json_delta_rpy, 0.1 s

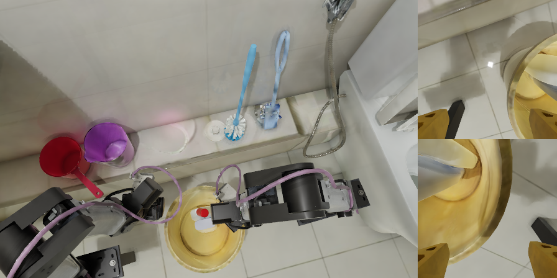R 44 -113 91, 5 2 -100, 49 -87 1, 66. L 144 166 155, 23 -11 -97, -33 -94 3, 66. Camera 4 2 1078, 30 -8 -95, -26 -97 0

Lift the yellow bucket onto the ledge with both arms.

{"right": {"position": {"x": -4.0, "y": -5.7, "z": -1.6}, "rotation": {"roll": 0.3, "pitch": -0.1, "yaw": -3.2}}, "left": {"position": {"x": -8.9, "y": -2.0, "z": -7.9}, "rotation": {"roll": -0.4, "pitch": 0.8, "yaw": -0.5}}}
